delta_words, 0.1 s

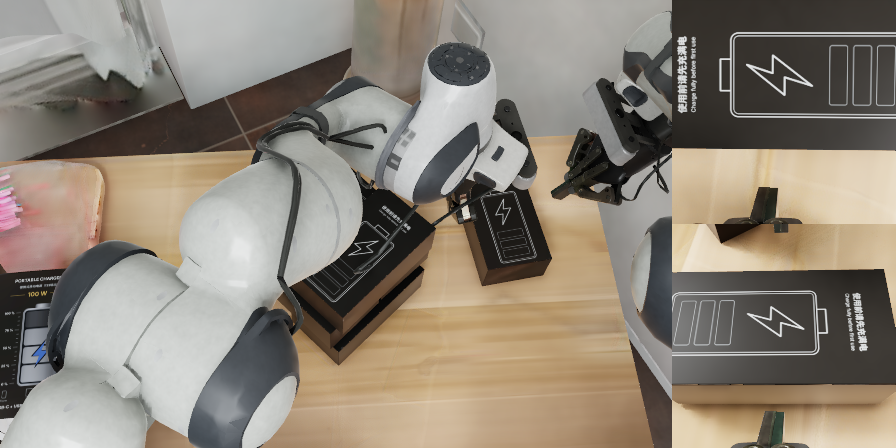R 336 1078 627, -57 82 -11, -19 0 98, 0. L 175 1071 598, 12 99 3, 20 0 -98, 0. Camera 1166, 0 88 47, 100 0 0

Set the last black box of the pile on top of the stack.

R down 2 tipright 1 close 1 L open 1
